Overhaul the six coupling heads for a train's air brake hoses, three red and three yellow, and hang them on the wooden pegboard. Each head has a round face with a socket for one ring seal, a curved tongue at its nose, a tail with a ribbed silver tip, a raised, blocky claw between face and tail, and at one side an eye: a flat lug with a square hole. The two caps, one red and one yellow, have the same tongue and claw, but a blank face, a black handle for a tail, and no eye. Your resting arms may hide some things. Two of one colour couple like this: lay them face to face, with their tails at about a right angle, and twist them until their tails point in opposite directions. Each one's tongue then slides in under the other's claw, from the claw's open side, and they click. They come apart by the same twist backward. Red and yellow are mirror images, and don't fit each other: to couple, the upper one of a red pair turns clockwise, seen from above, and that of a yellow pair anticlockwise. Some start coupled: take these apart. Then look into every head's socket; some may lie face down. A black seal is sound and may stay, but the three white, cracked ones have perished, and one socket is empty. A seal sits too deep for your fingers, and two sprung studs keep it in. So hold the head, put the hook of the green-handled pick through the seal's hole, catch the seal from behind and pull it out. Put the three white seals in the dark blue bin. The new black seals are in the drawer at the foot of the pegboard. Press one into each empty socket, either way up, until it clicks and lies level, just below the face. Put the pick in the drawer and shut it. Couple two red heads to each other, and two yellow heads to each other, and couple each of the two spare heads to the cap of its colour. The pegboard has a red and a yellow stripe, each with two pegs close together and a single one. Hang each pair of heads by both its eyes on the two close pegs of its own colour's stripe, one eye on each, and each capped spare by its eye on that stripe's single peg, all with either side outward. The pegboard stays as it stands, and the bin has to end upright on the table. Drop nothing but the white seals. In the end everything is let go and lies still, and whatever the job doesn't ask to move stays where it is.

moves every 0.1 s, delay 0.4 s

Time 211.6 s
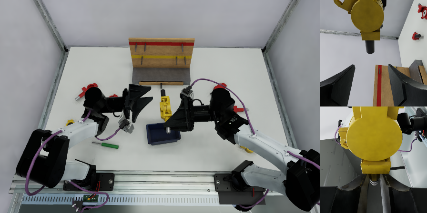C560 R503667330400507498508599493017 L492671362600494502507600493060

L504499500
L508499501500499501500
L517497502499497501500
L520497505499495502500
L517498507499494502500
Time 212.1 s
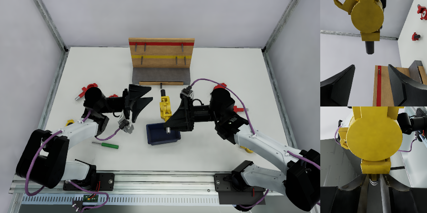C560 R503667330400508498508599493017 L492671362600494502506600492060

L514500509499494502500
L511502510499494501500
L511502509499495501500
L508503509499495501500
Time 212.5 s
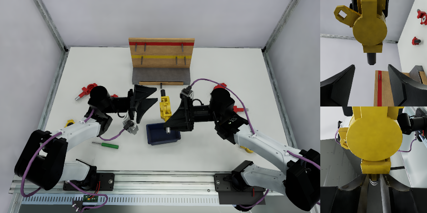C560 R503667330400508498508599493017 L498669360600495500505600492060

L508504509499496501500
L508505509499496501500
L509505508499497501500
L507504508499497501500
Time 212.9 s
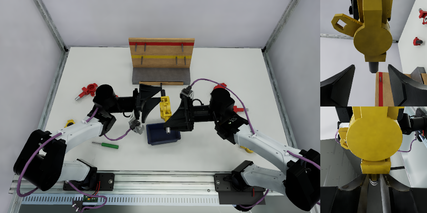C560 R503667330400508498508599493017 L502668360600496502505600493060

L505504508499497500500
L504504507
L503504507
L502502506
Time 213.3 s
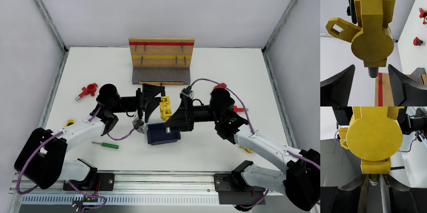C560 R503667330400508498508599493017 L504668361600496503504600492060

L501501506
L501500506
L501500505
L500500504
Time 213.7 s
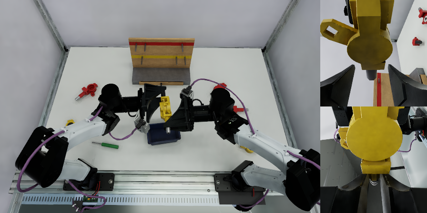C560 R503667330400508498508599493017 L505669361600497504503600491060

L500498502
L500497501
hold
hold
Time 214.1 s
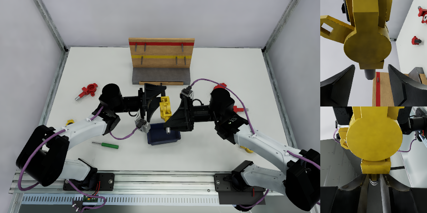C560 R503667330400508498508599493017 L505670363600497505503599490060

hold
hold
L500501500500500500460
L500501500500500500460
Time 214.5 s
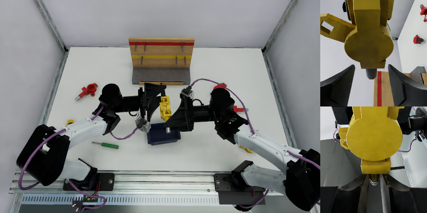C560 R503667330400508498508599493017 L505669363600496506504600492060

L500501500500500500460
L500501500499500501478
L500500500500500500483
L500500500500500500484
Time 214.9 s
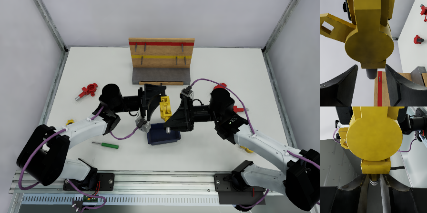C560 R503667330400508498508599493017 L505669363600496506504600492021

L500500500500500500484
hold
R500502500503500500490 L500502499497501499490
R500504500506500500490 L500503499494501497490
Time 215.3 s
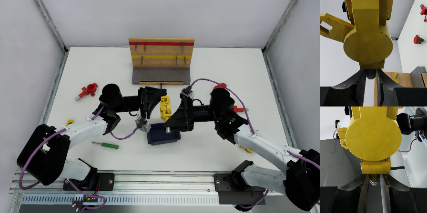C560 R503667330400508498508599493017 L505669363600496506504600492017

R501509500514499500490 L501507499487502496490
R501513500520499501490 L501511498481503495490
R501517501526498501490 L500514496475503495490
R501520501529498501490 L500518493471503496490
R501522502530497502490 L499521491469503497490
R502524502531497502490 L500521490468503498490
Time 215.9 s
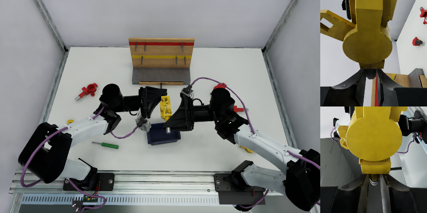C560 R503668330400508499508600501017 L506670363600494505507599485017

R502523502529497502490 L500521490469503498490
R503522500528497501490 L501520491471502498490
R503518493521497501490 L500517498478501499490
R502515487514498500490 L499515505484501500490
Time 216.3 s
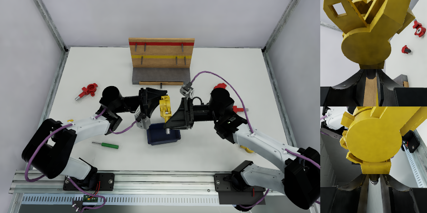C560 R503671332400507499506596527017 L506673362599491505510591460017

R502512481508498500490 L498511512490500500490
R503508478504499500490 L497507516495500500490
R503507479 L497499516
R503509484 L496495515
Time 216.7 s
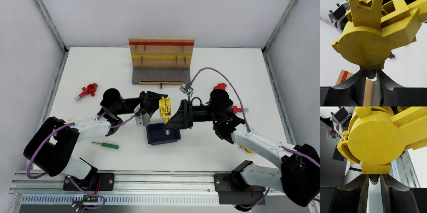C560 R503675332400506499504588548017 L507677361599491504510580441017

R502512487498501498490 L496495511
R502515489497502497490 L496497510
R503515488497502497490 L495498510
R503514487497502497490 L495498511
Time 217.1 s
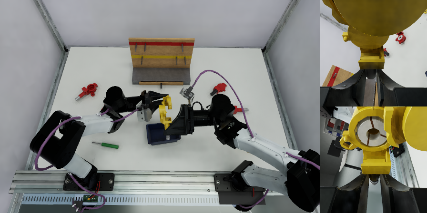C560 R503673327400504496501584554017 L508679365600492505510576436017

R503514490497501497490 L495498509
R503514493496501497490 L496498506
R503516496496502497490 L496497503
R503516497496502497490 L496497502
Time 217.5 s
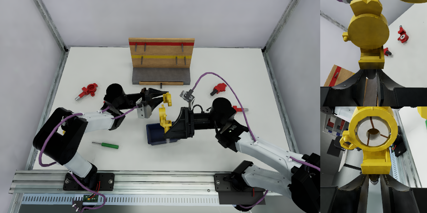C560 R503673323400503496501584554017 L508679368600492505510576436017

R503515497496501497490 L496497503
R502513496496501497490 L496497503
R502511497497501498490 L496498503
R501507497 L498499501
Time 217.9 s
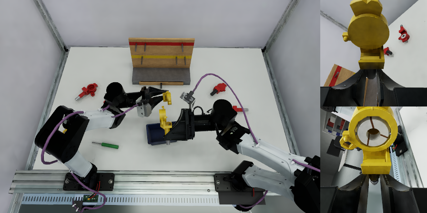C560 R503673323400503497501584554017 L508679369600492505510576436017

R501503499
hold
hold
hold
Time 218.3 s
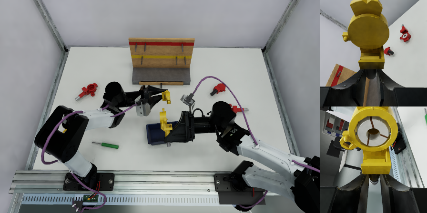C560 R503677322400506498504585552017 L507678370599491505510577437017

hold
hold
R503502504500500497490 L496504500499500503490
R507506508500500494490 L492507500499500506490
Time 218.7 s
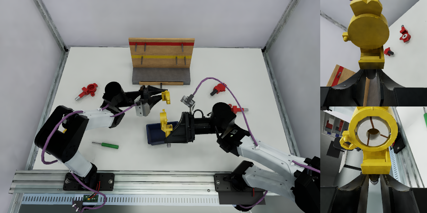C560 R503677322400506498504585552017 L507678369599491504510577437017

R515514516500500486490 L483515499498499514490
R521517524502500480490 L475518498499499520490
R526518527503498476490 L470519495499500525490
R528526525501497473490 L469526493498502528490
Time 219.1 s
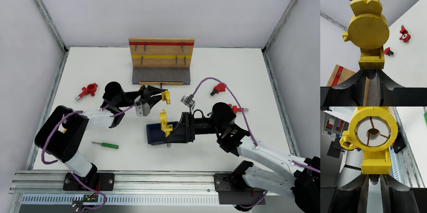C560 R504678322400507498505586551017 L506679370600492504509577437017

R523526511499495479490 L477530490495503523490
R525529508497494478490 L475540486492503525490
R527527510498495477490 L472542483492503527490
R521517512499496482490 L477529485495503521490
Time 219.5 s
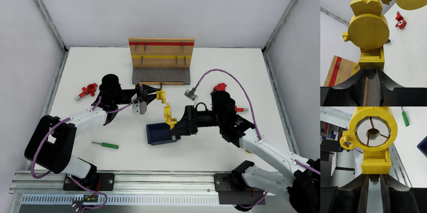C560 R510682333404527505526582552017 L499680372599509509498579439017

R524518516500497481490 L474527486496503522490
R527522515500497478490 L470531484495503524490
R522516514500497483490 L475525486496502520490
R524518517500498481490 L473527487495502522490
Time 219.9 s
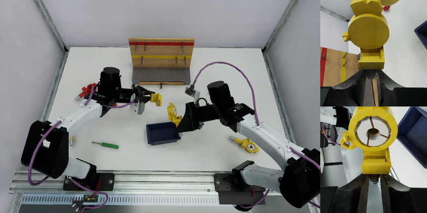C560 R516690338412547503542576550017 L493688372595531508481573435017

R527519517500498479490 L471531485494503524490
R522513515500498483490 L476525487495503520490
R525516519499499481490 L472525487495502521490
R528518519499499478490 L469527485494502524490
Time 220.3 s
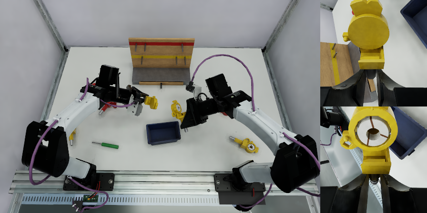C560 R522696343422562502555567550017 L486693371587548507468568434017

R522513516499499482490 L475521488495502519490
R525516519499499480490 L472522489495502521490
R529518519498499479490 L469524487495502523490
R524513516498499483490 L474520488495502519490
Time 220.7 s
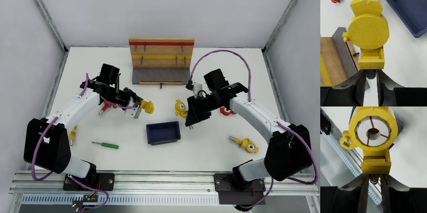C560 R527701348433574503565557550017 L480698371578563506457560433017

R526516519498500481490 L472521488495502521490
R529517519498500478490 L470522487494502523490
R523511516498499482490 L475518487495503519490
R526515519498500480490 L473520487494503521490
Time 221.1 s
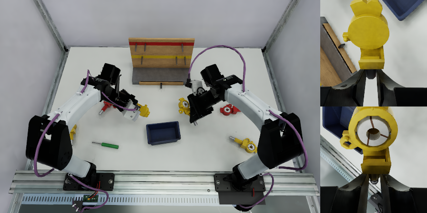C560 R534708356451587504576541550017 L472704370562578505445548431017

R530517519498500478490 L470521486494503523490
R525512516498500482490 L475517487494503519490
R527515517497500480490 L473519485494503522490
R530516518497500479490 L471519485494504524490
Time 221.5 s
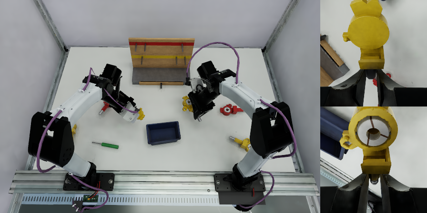C560 R540713362467594504583527549017 L465709371548588505439537430017

R527521517497500481490 L468523485493504527490
R524527512497500484490 L465526484492503529490
R518527505497500489490 L470529484493503524490
R512526503498500494490 L476531483494503519490
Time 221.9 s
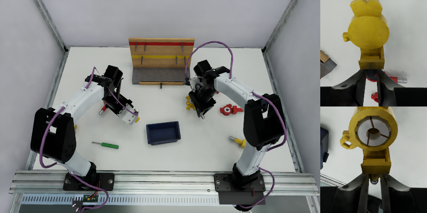C560 R545719368484599505587512549017 L458714371530595504434524429017

R509524499498499496490 L483533482494503513490
R508522496497499497490 L489534483494502508490
R507517495496499498490 L494528486495502505490
R507513496496499498490 L497523487496502503490
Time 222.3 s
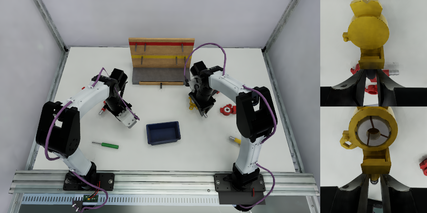C560 R549726372496600505588501548017 L450721371509600502430508429017

R507510495496499498490 L498517487496502503490
R507508493495499498490 L498514486496502503490
R508507492495500498539 L497511484495502503490
R508507492495500497539 L497509483494502503490
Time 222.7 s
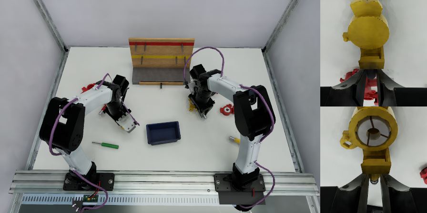C560 R549730373496600506588500548017 L448729370504600501430503429017

R508507491495500497534 L497508482494503503490
R508506491495500497500 L497507482493503503490
R506504492495500498500 L497507482493503503490
R504502494496499499500 L497506483494502503490
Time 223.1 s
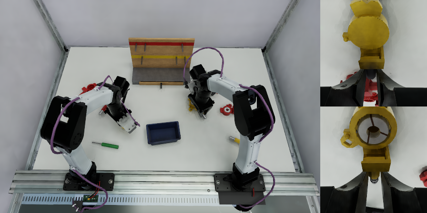C560 R549731373496600507588500548052 L449731371504600502430505428017

R502500496 L496505485494502503490
R500499498 L496503488496501502538
R499498499 L496503489495501501538
R499498500 L497503490496501501534
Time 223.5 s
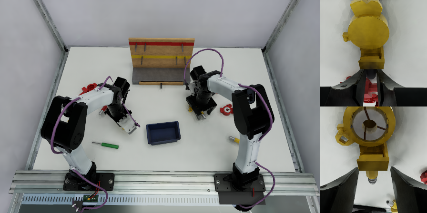C560 R551733371498600503588500548055 L449732370503600501430503429017

R498498501
R498498502 L503498504
R498498502 L503498505
R498498502 L503498505
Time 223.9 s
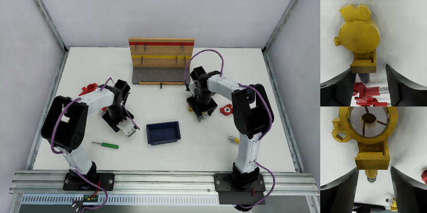C560 R552733371499600501587500549055 L447733366501600496429498429053

R498499502 L503498505
R498499502 L503498505
R498486502 L503498505
R498474502 L502498505
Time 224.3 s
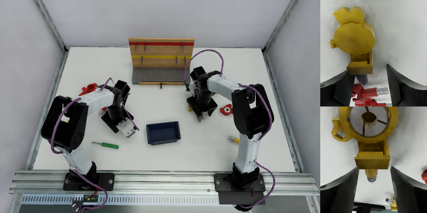C560 R552733370499600501587501549055 L447733366501600495429497430054

R499474502 L502498505
R498466503 L502485504
R499461500 L502473504
R499465501 L501469503
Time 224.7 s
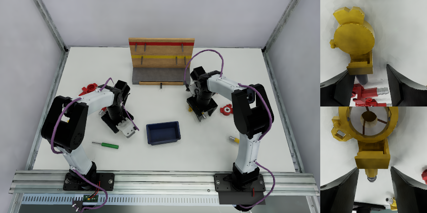C560 R552732370499600500587501549055 L447733366501600495429497430054

R499472501503500501500 L500471499
R500483499 L498478494
R500489499 L497484492
R499490501 L497486493
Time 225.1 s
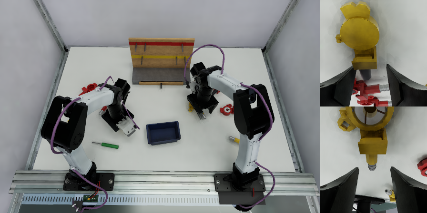C560 R551724371499600500587501549055 L448729368502600498428500430054

R499490502503500501500 L498485494
R498490503503500501500 L498484495
R498491503503500501500 L498485496
R499495503 L499488496
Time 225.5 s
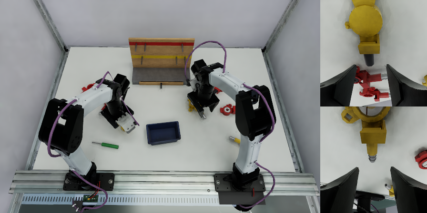C560 R552722370500600499587501549055 L448725368502600497428499430054

L499491496
R500502500 L498493496
R500502500 L499493497
R500502500 L499493497
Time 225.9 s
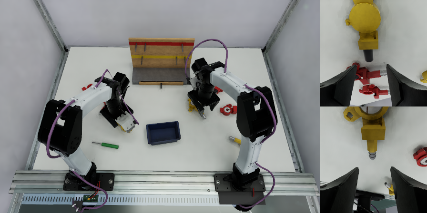C560 R551720371498600502587500549055 L448722368502600497428499430054

R500502500 L499494498
R500502499 L499496498
R500502500
R500502500
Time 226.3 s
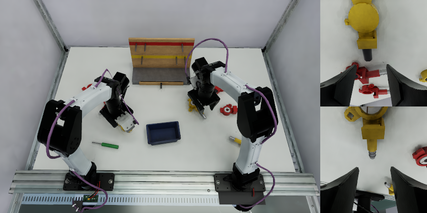C560 R551719371498600502587500549055 L448721367501600497428499430054

R500502500
R500502499
R500502500
R500502500
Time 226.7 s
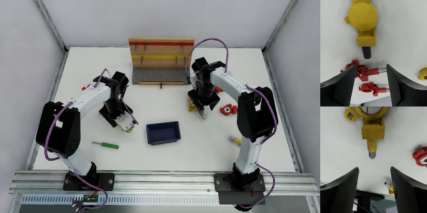C560 R551719371498600502587500549055 L448720367502600497428499430054

R499500501503501501500 L500500495500497500482
R499498501505501503500 L500499490500494500482
R497494503511500506500 L499496477500488501487
R497490504516500509500 L498495464500482501500
R495485506522500512500 L496496453499476502500
R493483511525501514500 L494496449498473503500
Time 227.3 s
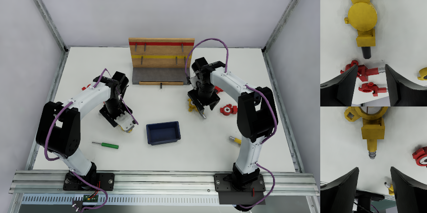C560 R551720372498600503587500549055 L448720367502600497429499430037

R493486514526501515500 L492497448498470503500
R492488517525501515500 L491498448497469504500
R493493516519500511500 L490501461497476504500
R492494516519500511500 L490501466497477505500
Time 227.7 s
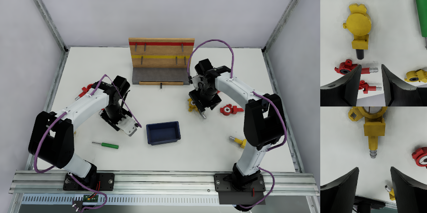C560 R551716371490598518587499549055 L449716357503600501440502420036

R492495516518500510500 L490503469497479505500
R494496512518500510500 L490503468497480505500
R493493514521500512500 L490502471498482505500
R492492516523500514500 L490502476499484505500
